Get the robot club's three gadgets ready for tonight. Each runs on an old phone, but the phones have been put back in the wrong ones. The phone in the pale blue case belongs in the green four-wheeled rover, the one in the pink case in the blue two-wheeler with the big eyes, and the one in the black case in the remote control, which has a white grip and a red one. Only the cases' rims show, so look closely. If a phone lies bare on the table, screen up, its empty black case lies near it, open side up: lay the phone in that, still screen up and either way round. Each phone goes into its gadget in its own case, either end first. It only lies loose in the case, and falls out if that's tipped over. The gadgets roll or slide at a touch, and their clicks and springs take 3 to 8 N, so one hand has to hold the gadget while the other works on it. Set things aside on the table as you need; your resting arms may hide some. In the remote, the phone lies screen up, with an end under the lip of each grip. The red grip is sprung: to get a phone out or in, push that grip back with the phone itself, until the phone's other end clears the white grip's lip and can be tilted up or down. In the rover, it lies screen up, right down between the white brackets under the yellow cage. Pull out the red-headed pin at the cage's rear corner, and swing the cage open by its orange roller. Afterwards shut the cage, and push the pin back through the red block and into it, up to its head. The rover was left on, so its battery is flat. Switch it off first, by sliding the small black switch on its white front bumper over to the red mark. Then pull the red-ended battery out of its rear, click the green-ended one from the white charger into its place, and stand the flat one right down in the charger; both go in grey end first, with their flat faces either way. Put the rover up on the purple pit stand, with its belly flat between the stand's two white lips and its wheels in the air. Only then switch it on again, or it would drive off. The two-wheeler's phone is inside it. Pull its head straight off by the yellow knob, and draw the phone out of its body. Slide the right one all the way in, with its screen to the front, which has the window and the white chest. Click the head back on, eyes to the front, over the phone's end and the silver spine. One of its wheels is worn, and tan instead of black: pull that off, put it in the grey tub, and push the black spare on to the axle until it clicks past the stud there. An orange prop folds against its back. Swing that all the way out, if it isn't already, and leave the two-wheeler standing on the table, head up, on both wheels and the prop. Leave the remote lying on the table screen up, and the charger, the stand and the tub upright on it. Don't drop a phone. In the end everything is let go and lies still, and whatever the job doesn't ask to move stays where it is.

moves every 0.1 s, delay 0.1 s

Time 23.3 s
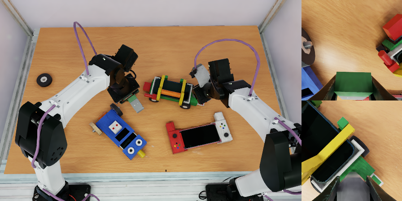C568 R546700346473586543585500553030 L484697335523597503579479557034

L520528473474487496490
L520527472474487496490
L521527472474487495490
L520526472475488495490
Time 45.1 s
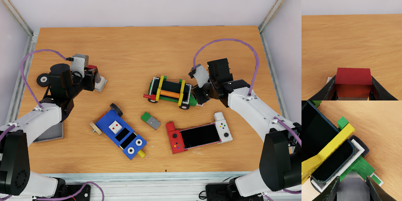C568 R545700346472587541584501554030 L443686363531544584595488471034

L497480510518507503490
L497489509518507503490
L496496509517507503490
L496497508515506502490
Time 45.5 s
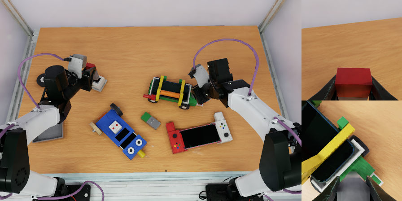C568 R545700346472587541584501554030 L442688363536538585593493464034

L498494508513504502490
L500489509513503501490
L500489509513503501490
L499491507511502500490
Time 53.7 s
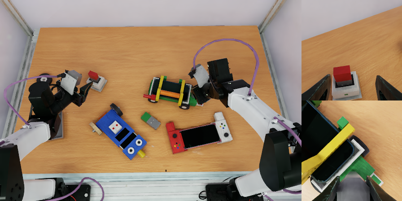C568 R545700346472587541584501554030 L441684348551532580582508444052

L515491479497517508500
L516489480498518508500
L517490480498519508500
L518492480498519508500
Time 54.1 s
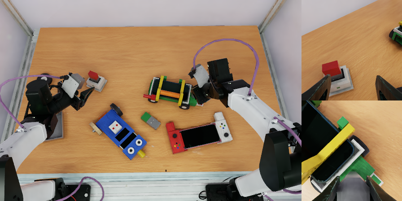C568 R545700346472587541584501554030 L444683344558539572574512434052

L521495479498521508500
L524496478498522508500
L527497478498524509500
L530498477498525509500
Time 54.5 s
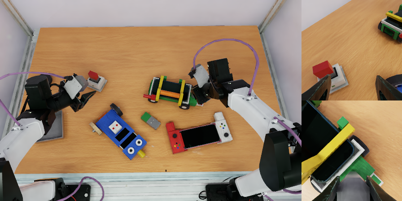C568 R545700346472587541584501554030 L447683341563546562563517424052

L533503477497526510500
L534509476495527510500
L535514476494528510500
L535514477494528511500
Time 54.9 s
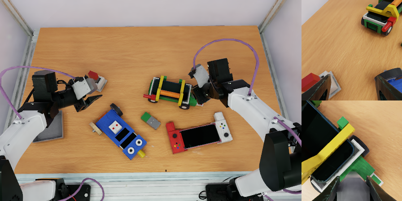C568 R545700346472587541584501554030 L456686337569556545541522411052

L536515476494529511500
L536515477495530512500
L535517477495529512500
L533519478494528513500
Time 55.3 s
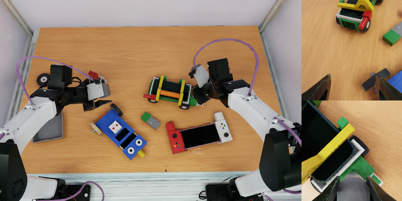C568 R545700346472587541584501554030 L466691334572565525514522403052

L530519478494526513500
L527518480495525513500
L525516480495524513500
L524515480495523512500
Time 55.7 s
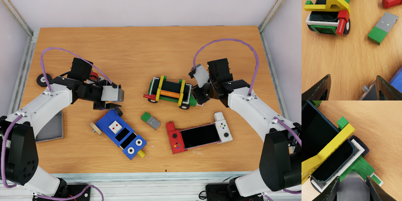C568 R545700346472587541584501554030 L474697333568573509492520402052

L523515480494523512500
L523515479494523512500
L522515479493523513500
L522515478493523513500
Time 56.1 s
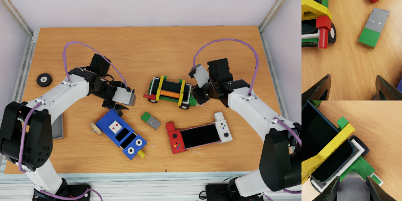C568 R545700346472587541584501554030 L482702332560580495471516406052

L519513477493522512500
L515511477493520511500
L510508478493517510500
L505503480494512508500
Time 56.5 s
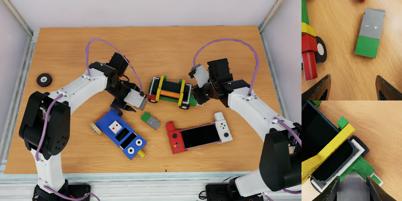C568 R545700346472587541584501554030 L489707331550585485453512412052

L504501481494511507500
L503500481494510506500
L505500483494510506500
L505501481493510506500
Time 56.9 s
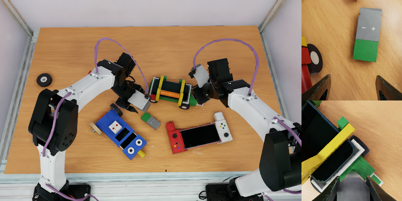C568 R545700346472587541584501554030 L492709330544587481446509416052

L505501481493510506500
L505501481493510506500
L503499482493508505500
L500497482494506504500
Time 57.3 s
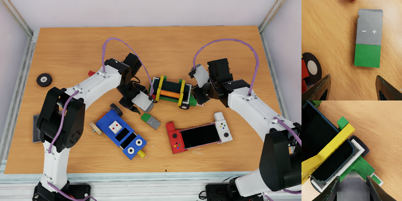C568 R545700346472587542584501554030 L494711330540589477441506419052

L499495483494505503500
L499494484495504502500
L499494484494504502500
L499494484494504502500
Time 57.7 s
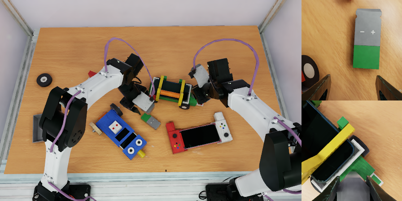C568 R545700346472587542584501554030 L493711329539589476441505420052

L499494485495503502500
L498496487495502501500
L497498490496501501500
L498498494497500500500
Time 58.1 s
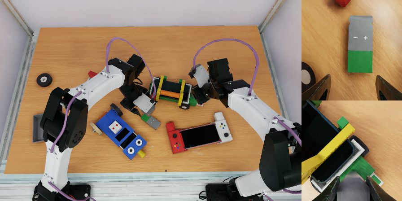C568 R545700346472587542584501554030 L494710326537589473438502421052

L499498497
L500499499
hold
hold
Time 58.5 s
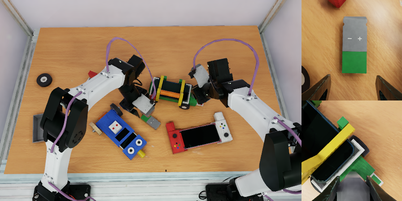C568 R545700346472587542584501554030 L493710325536589471438500422052

hold
L504506497
L506511495
L507515494
L508512497
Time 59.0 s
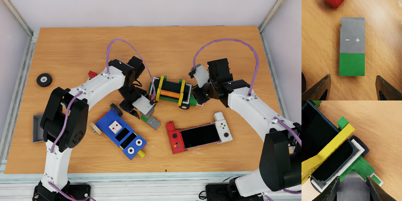C568 R545700346472587542584501554030 L493712324536588470438499422052

L509511499
L509511500
L508512499
L507513498
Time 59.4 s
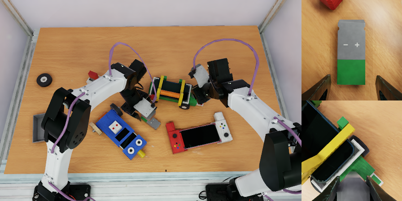C568 R545700346472587542584501554030 L495715323537588471437501422052

L507513498
L507514498
L506511500
L505510500
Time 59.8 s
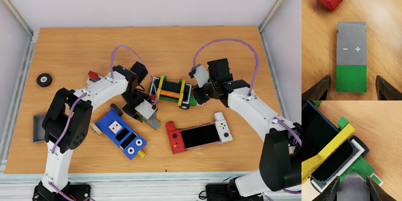C568 R545700346472587542584501554030 L496716322537588471437501422052

L504509500
L503508500
L503508499
L503508499
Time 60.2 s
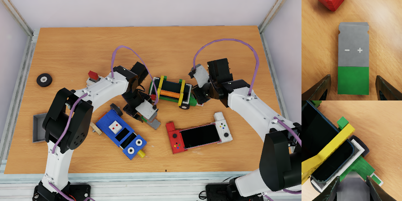C568 R545700346472587542584501554030 L496717323538588472438502422052

L502507499
L501505499
hold
hold
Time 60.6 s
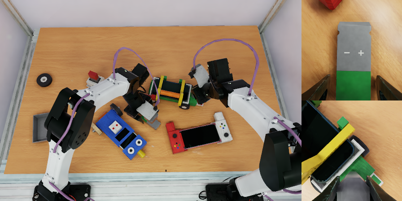C568 R545700346472587542584501554030 L497718322537588471438501421052

hold
hold
L500499500500500500467
L500499500500500500467
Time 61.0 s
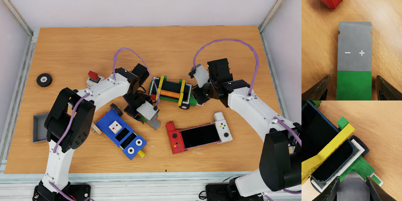C568 R545700346472587542584501554030 L497718322538588472438501421041

L500499500500500500479
L500499500500500500487
L500499500500500500487
L500499500500500500487
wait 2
L500492500
L500485500
L500479500
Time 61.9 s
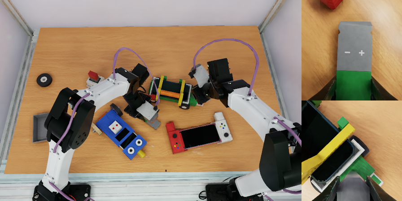C568 R545700346472587542584501554030 L497718322537588471438500421034

L500472500
L501473502
L501476502
L491470504500499499490
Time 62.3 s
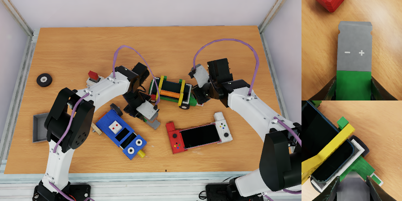C568 R545700346472587542584501554030 L496716321536588469438498421034

L481461506498498500490
L473456515499494499490
L466454523500491499490
L462457530503487498490
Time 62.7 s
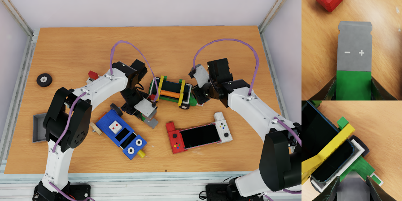C568 R545700346472587542584501554030 L490710325537588468444494417034

L463460532504486498490
L466463533505486498490
L476469524505490498490
L477470527505489498490
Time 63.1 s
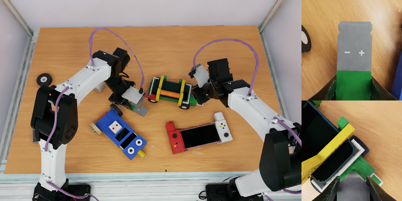C568 R545700346472587542584501554030 L481705333541588475455496411034

L475471529506487499490
L472469536507485499490
L471472541507483499490
L473475543506483499490
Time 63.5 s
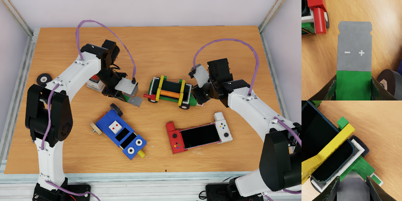C568 R545700346472587542584501554030 L474700343545588485467500406034

L484485539504485500490
L492496534502488501490
L506514527498492502490
L514524522497495502490
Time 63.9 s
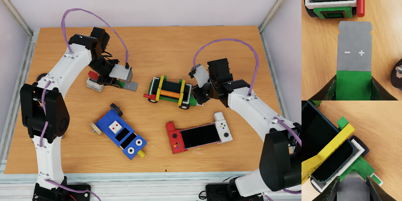C568 R545700346472587542584501554030 L473698352547588492477504403034

L513518516498496502490
L515515512499498502490
L517509512
L517507516503500501490
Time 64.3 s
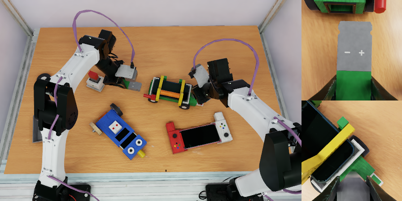C568 R545700346472587542584501554030 L477706355546588489479499402034

L511507512
L507508510
L505506507
L504504508503499501490
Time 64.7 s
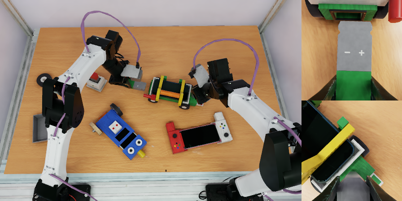C568 R545700346472587542584501554030 L481709356546588488479497402034

L505505507503500501490
L504508506503500501490
L503507506503500501490
L503508506503500501490
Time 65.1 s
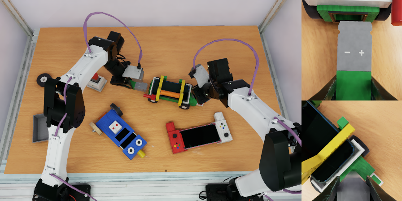C568 R545700346472587542584501554030 L482710357546588488479498402034

L503510504
L502510503
L501509503
L500506504
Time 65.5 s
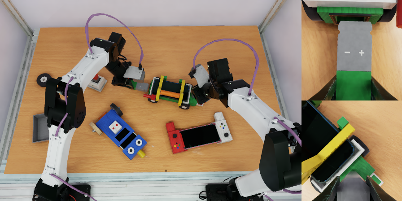C568 R545700346472587542584501554030 L483711356546588488479498402034

L499505505
L499504504
L499504504
L499504504
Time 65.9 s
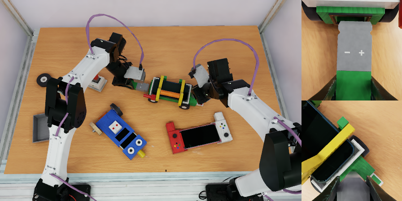C568 R545700346472587542584501554030 L483712357546588489479499402034

L498503503
L498502502
L498501501
hold
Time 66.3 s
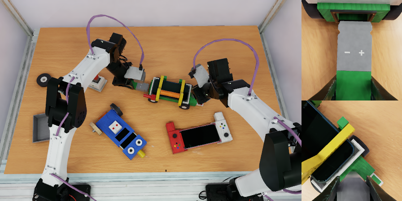C568 R545700346472587542584501554030 L483713358545589490479499402034

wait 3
L502497499
L504496499
L504496499
L503496500
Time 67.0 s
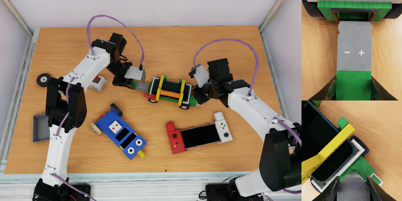C568 R545700346472587542584501554030 L483713357545589490479499402034

L502496501
L500496501
L500495502
L500496502
L501496502
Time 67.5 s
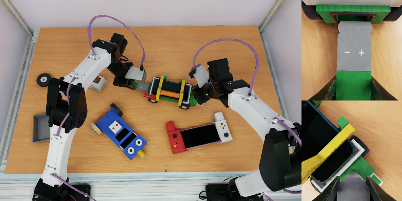C568 R545700346472587542584501554030 L484713358545589490479500402034

L500496502
hold
hold
hold
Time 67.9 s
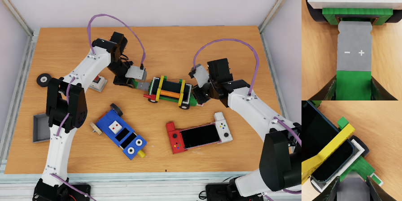C568 R545700346472587542584501554030 L484712358545589491479500402034

L498500499500499500490
L496501500
L496501500
L496501499
L498501498
L498501498
L498501498
L498501498
L498500499
L499497501
L500495503
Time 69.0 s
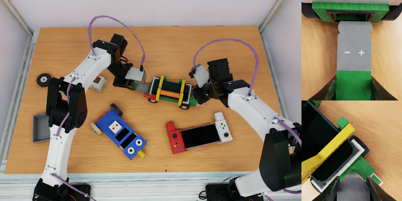C568 R545700346472587542584501554030 L483714356544589489479498402034

L500494503
L500494503
L500494503
L500495502
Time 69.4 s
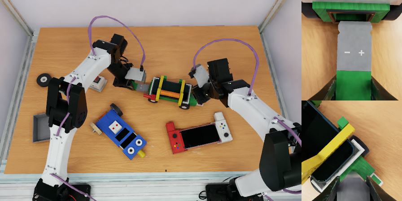C568 R545700346472587542584501554030 L483713357545589489479499402034

L500495502
L501494502
L502494502502501500490
L502495502
L502496502
L502497502
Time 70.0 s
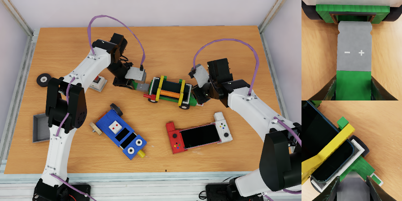C568 R545700346472587542584501554030 L483713357545589490479500402034

L502496502
L502496502
L502496502
L502497501
L502498500
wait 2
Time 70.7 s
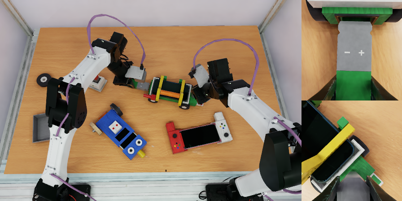C568 R545700346472587542584501554030 L484712358545589491479501402034

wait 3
L501502499
L503502498
L505502497
L507502495499499500490
L511503494
L514503493
L514503493
